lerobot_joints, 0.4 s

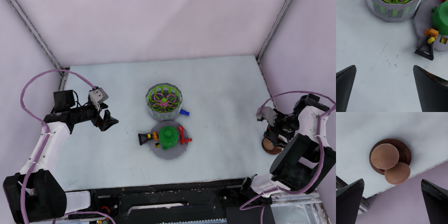R joints -38 88 65 -65 -15 -98, 221 -472 103, 19 17 -97, 85 -52 7, 80. L joints 5 81 58 -29 49 44, 344 225 177, 48 -72 -50, -83 -55 -1, 83. Camera -91 5 923, 49 -2 -87, -7 -100 -1
{"right_j1.pos": -37.8, "right_j2.pos": 88.4, "right_j3.pos": 65.0, "right_j4.pos": -64.8, "right_j5.pos": -14.9, "right_j6.pos": -97.6, "right_grip.pos": 95, "left_j1.pos": 4.9, "left_j2.pos": 80.7, "left_j3.pos": 57.8, "left_j4.pos": -28.6, "left_j5.pos": 49.0, "left_j6.pos": 44.0, "left_grip.pos": 99}

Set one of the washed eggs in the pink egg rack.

{"right_j1.pos": -38.5, "right_j2.pos": 90.7, "right_j3.pos": 64.8, "right_j4.pos": -66.7, "right_j5.pos": -15.5, "right_j6.pos": -98.0, "right_grip.pos": 97, "left_j1.pos": 4.9, "left_j2.pos": 80.7, "left_j3.pos": 57.8, "left_j4.pos": -28.6, "left_j5.pos": 49.0, "left_j6.pos": 44.0, "left_grip.pos": 99}
